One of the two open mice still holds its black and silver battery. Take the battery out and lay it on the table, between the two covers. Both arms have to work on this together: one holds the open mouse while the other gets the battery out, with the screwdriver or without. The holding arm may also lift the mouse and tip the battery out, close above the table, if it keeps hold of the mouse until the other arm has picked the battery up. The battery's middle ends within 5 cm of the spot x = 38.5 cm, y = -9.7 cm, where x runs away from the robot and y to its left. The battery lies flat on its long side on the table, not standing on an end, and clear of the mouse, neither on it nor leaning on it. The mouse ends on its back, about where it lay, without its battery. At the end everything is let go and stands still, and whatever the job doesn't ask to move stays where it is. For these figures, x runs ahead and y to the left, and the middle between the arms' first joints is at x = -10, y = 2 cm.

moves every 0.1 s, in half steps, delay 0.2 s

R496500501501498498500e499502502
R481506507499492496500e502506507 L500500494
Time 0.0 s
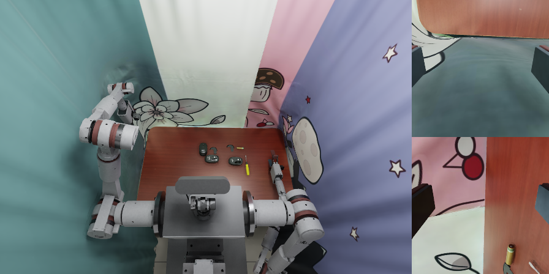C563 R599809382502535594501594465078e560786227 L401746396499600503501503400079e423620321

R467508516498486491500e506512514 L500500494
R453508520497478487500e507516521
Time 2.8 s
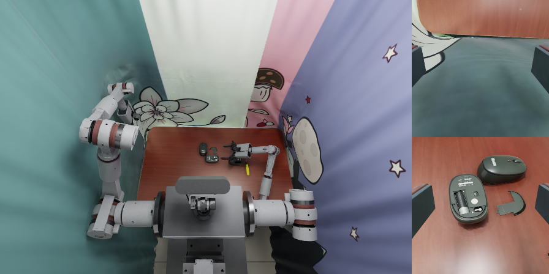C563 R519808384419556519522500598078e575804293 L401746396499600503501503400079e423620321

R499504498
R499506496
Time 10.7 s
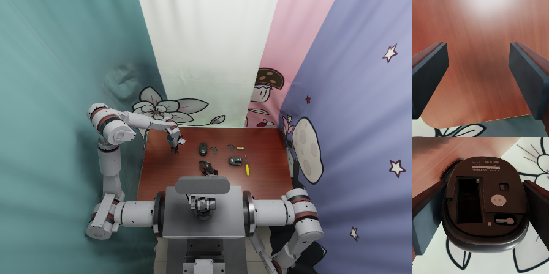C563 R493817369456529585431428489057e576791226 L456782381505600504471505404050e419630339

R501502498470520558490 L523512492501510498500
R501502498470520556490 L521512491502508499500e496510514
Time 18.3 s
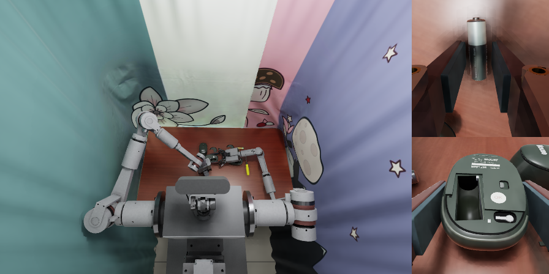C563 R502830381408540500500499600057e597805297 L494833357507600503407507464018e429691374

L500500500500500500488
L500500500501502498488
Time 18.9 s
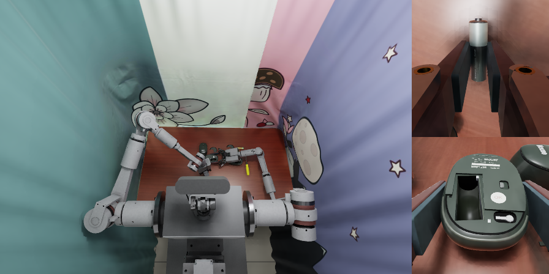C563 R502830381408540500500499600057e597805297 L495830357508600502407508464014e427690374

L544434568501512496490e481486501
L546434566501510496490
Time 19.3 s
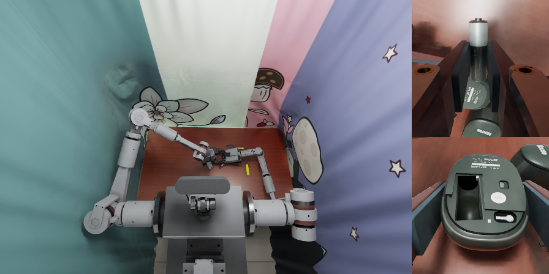C563 R502830381408540500500499600057e597805297 L501817368509600502404509472014e424685374

L544434568501510496490e513474489
L544434568501510496490e520472487
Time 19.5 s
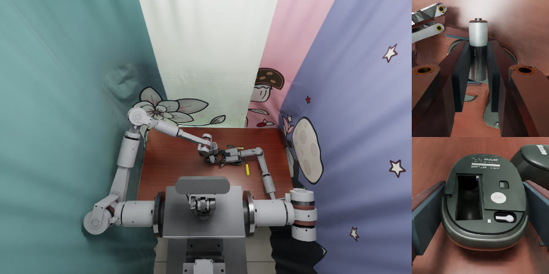C563 R502830381408540500500499600057e597805297 L506810375510600502403510476013e424683374

L522462539
L508492510
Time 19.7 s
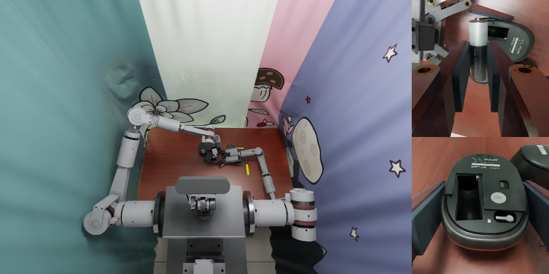C563 R502830381408540500500499600057e597805297 L511802383511599501403511481013e425681373

hold
hold
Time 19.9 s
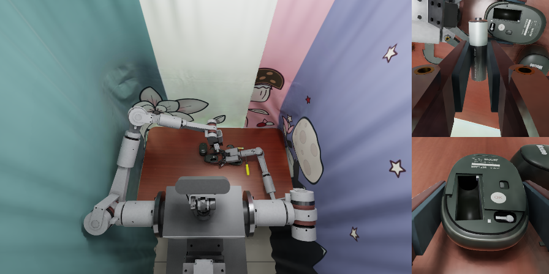C563 R502830381408540500500499600057e597805297 L513798386512599502402512482013e426679372

hold
hold
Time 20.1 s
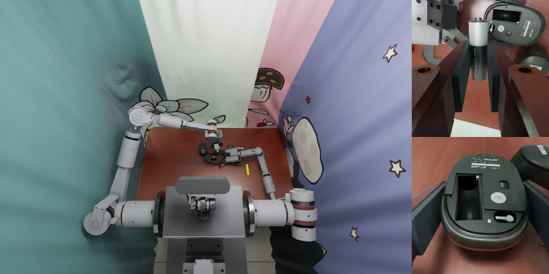C563 R502830381408540500500499600057e597805297 L513799386512599502402512482013e426680372

L509504506501504498490e501512502
L529516524501508496490e508542508
L548534544502512494490e519578514
L555552556502516494490e525608513
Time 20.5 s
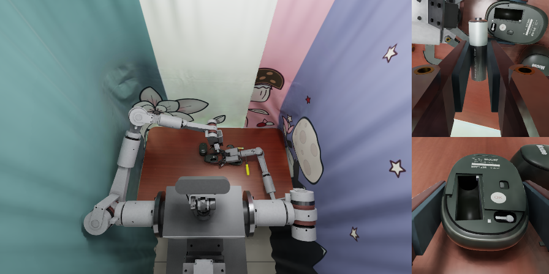C563 R502830381408540500500499600057e597805297 L514800388513599502402513484013e426682373

L546568560501514496490e527626507
L532580556499512498490e527628499
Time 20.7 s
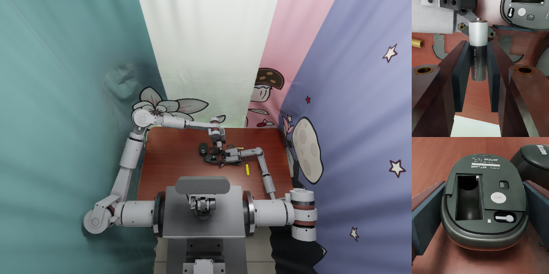C563 R502830381408540500500499600057e597805297 L520804394515599503402515490013e428692374

L513584543496510499490e525616490
L500574529498504501490e520592487
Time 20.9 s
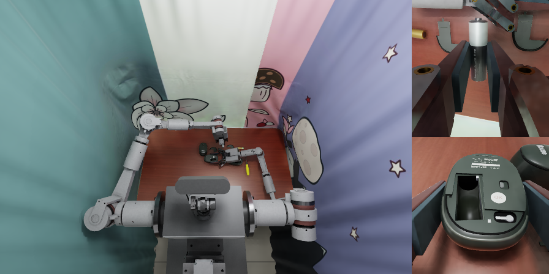C563 R502830381408540500500499600057e597805297 L524811401516599503401516496013e431705375

L496548514498502501490e513556489
L500522500e505524495
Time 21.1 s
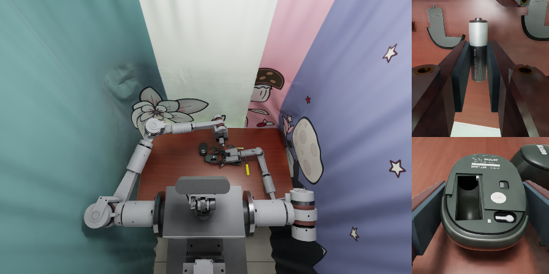C563 R502830381408540500500499600057e597805297 L524820406515599501401515499013e434716374

L500504500
hold
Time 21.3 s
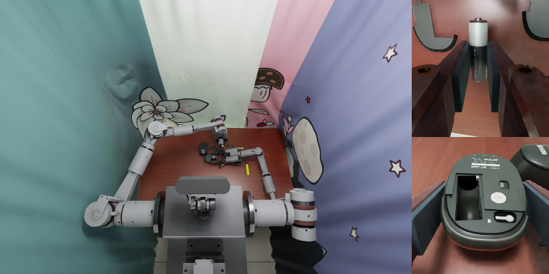C563 R502830381408540500500499600057e597805297 L524824407515599500401515499013e435721373

hold
hold
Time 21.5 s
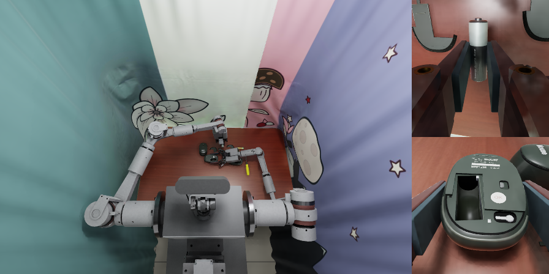C563 R502830381408540500500499600057e597805297 L524824407515599500401515499013e435722373

L499512502
L499524502
L500528500e518490495
L500528500499500502490e522482494
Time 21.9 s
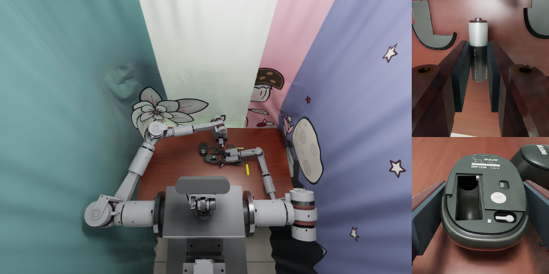C563 R502830381408540500500499600057e597805297 L524825407515599500401515499013e435722373

L495526503
L498520499
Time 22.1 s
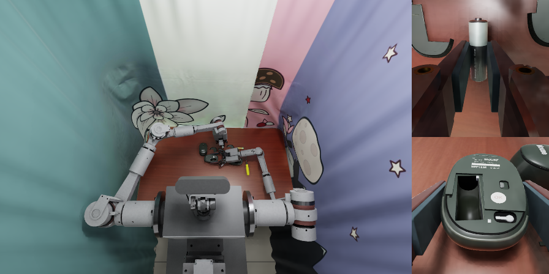C563 R502830381408540500500499600057e597805297 L524829407515599499401515499013e437722372

L500512500
L500510500e511488497
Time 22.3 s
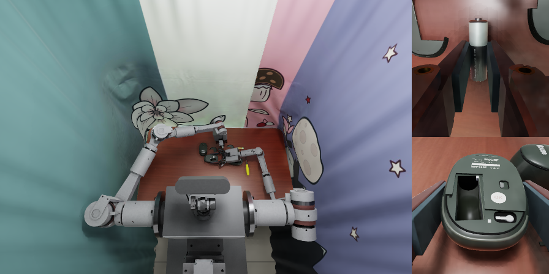C563 R502830381408540500500499600057e597805297 L524831407515599500401515499013e438722371

R500500500500500500522 L500506500502502501520e509484498
R500500500500500500522 L497500503502502501520
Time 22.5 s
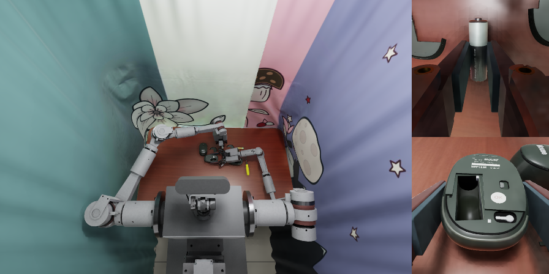C563 R502830381408540500500499600057e597805297 L524832407515599500401515499014e439722371

R500500500500500500519 L501500498500500500516
R500500500500498500505
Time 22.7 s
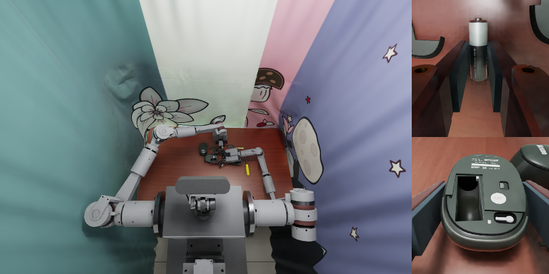C563 R502830381408540500500499600065e597805297 L524833408514599501401514500022e440720371

hold
hold
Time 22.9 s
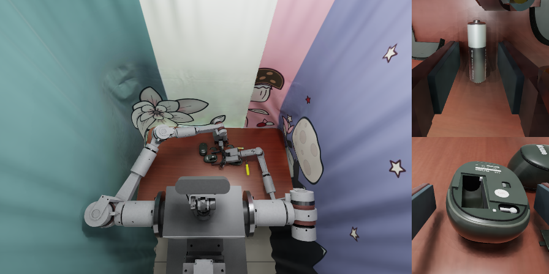C563 R502830381408540500500500600077e597805297 L524833407514599500401514500032e440720371

hold
R502490501 L498488499
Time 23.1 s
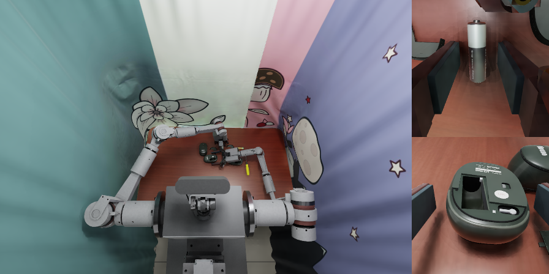C563 R502830381408540500499499600077e597805297 L524833407514599500401514500032e440720371

R504480499 L496476501
R510460501 L496450501
R512444501 L491430502
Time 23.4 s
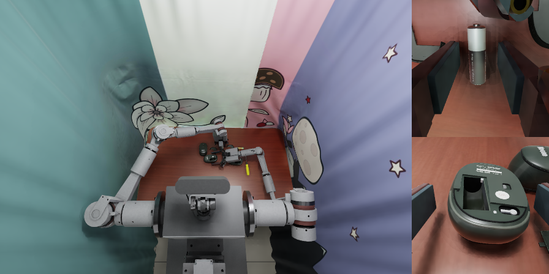C563 R502829381409540499499500600077e598805298 L524832407514599500401514501032e439719371

R510452503 L493436504
R508466502 L493448504e495440503
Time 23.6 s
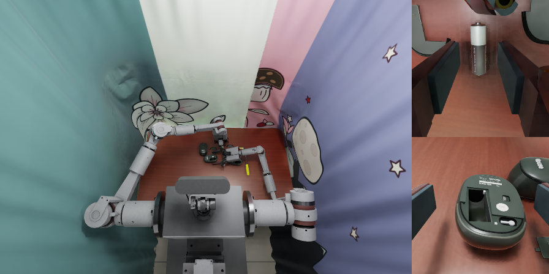C563 R503824381409540499499500600077e599804298 L523826407514599500401514501032e438715372

R504484501 L496474501e502458499
R502496501 L496492505
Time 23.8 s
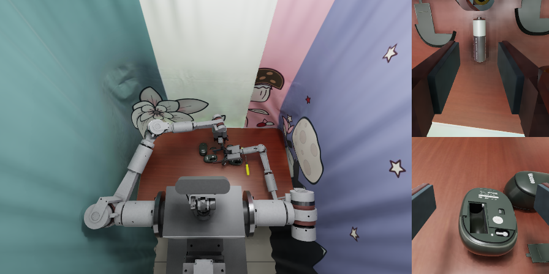C563 R504819381409540499499500600077e600804299 L523819407515599500401515500032e436709373

hold
hold
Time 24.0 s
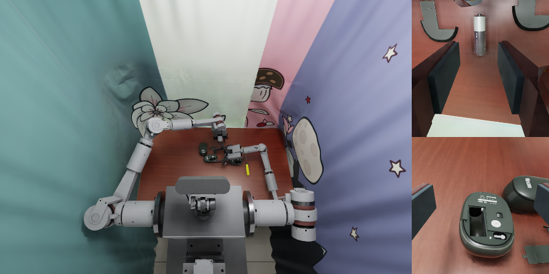C563 R504818381408540499499500600077e600804299 L522816408515599501401515500032e436705373

hold
hold
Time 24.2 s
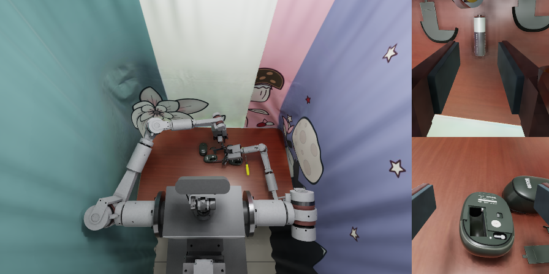C563 R504818381408540499499500600077e600804299 L522817408515599501401515500032e436705373

hold
hold
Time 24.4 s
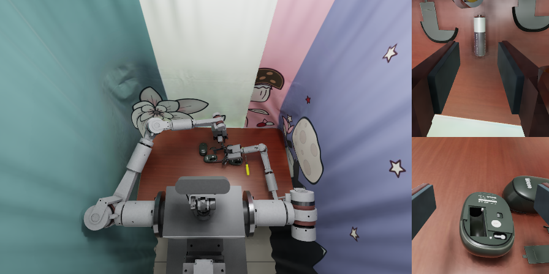C563 R504818381408540499499500600077e600804299 L522817408515599501401515500032e436705373

hold
hold
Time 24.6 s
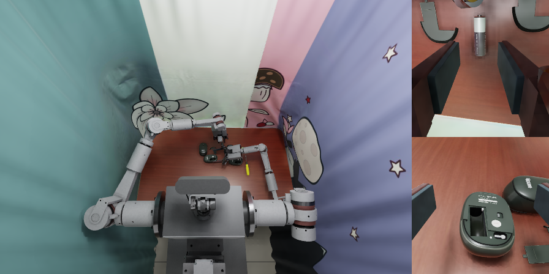C563 R504818381408540499499500600077e600804299 L522817408515599501401515500032e436705373

hold
hold
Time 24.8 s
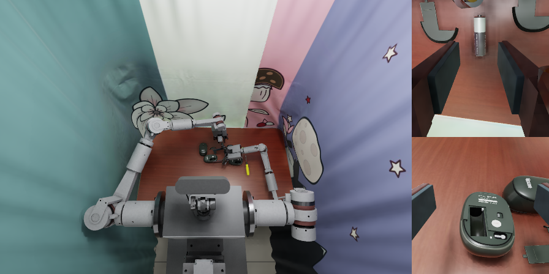C563 R504818381408540499499500600077e600804299 L522817408515599501401515500032e436705373

hold
hold
